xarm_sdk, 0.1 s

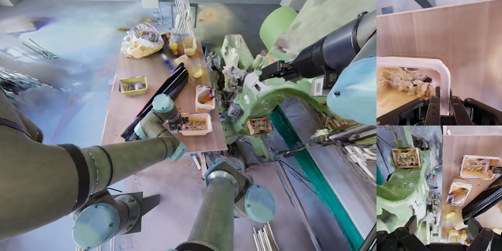R 374 -334 487, 51 -1 -86, 2 100 0, 88. L 433 -23 83, 18 -23 -96, 6 97 -22, 12. Camera 77 -2 772, 44 -9 -89, -10 -99 5
right.set_servo_cartesian([373.7, -334.4, 487.4, -179.7, 30.4, 179.3])
right.set_gripper_position(850)
left.set_servo_cartesian([432.8, -23.2, 83.2, -166.9, 10.9, 178.8])
left.set_gripper_position(121)

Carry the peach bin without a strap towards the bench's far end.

left.set_servo_cartesian([433.2, -24.2, 91.0, -166.8, 10.9, 178.8])
left.set_gripper_position(0)
